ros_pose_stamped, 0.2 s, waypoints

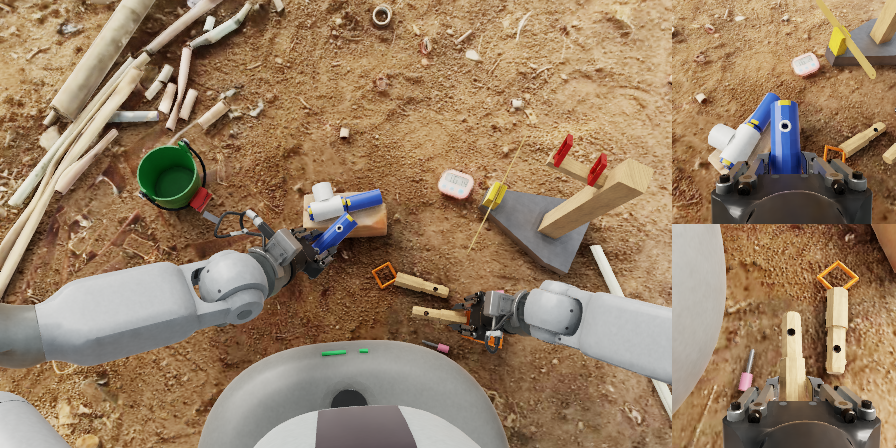R 264 -217 54, 7 38 -92, 98 -19 -1, 29. L 395 33 210, 41 -45 -79, -74 -67 0, 32. Camera 148 25 1255, 26 0 -97, -2 -100 0
right_pose: {position: {x: 0.2636, y: -0.2172, z: 0.0543}, orientation: {x: -0.757, y: -0.623, z: -0.151, w: 0.128}}
right_gripper: {position: 0.0290}
left_pose: {position: {x: 0.3953, y: 0.0333, z: 0.2098}, orientation: {x: 0.865, y: -0.384, z: 0.295, w: 0.132}}
left_gripper: {position: 0.0319}

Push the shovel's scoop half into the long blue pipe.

right_pose: {position: {x: 0.2842, y: -0.2062, z: 0.1106}, orientation: {x: -0.726, y: -0.661, z: -0.144, w: 0.125}}
right_gripper: {position: 0.0000}
left_gripper: {position: 0.0000}
